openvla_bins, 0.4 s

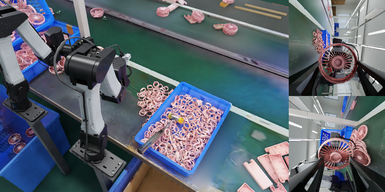R -197 -160 951, -61 -60 52, 12 57 81, 62. L -216 -174 961, 96 22 -19, 2 -68 -73, 88. Camera 775, 0 -66 -75

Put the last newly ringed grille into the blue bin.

133 132 125 128 131 132 161 120 124 132 132 124 126 199
